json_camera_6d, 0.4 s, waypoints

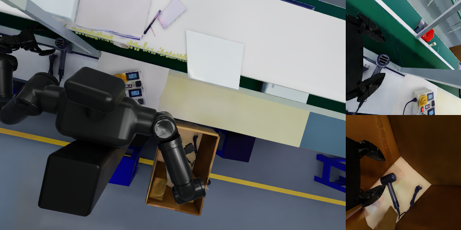R -1 211 1393, -10 -23 97, 48 84 25, 87. L -691 -431 1139, 45 -37 81, 27 92 26, 105. Camera 1401, 8 10 -99
{"right": {"position": [-0.001, 0.211, 1.393], "rotation": [0.873, -0.488, -0.024, 0.478, 0.843, 0.246], "gripper": 0.087}, "left": {"position": [-0.691, -0.431, 1.139], "rotation": [0.849, -0.105, -0.517, 0.275, 0.925, 0.264], "gripper": 0.105}}

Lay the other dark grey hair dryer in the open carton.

{"right": {"position": [0.018, 0.227, 1.285], "rotation": [0.584, -0.759, -0.289, 0.810, 0.568, 0.145], "gripper": 0.087}, "left": {"position": [-0.705, -0.434, 1.177], "rotation": [0.945, 0.166, -0.282, -0.089, 0.959, 0.267], "gripper": 0.105}}
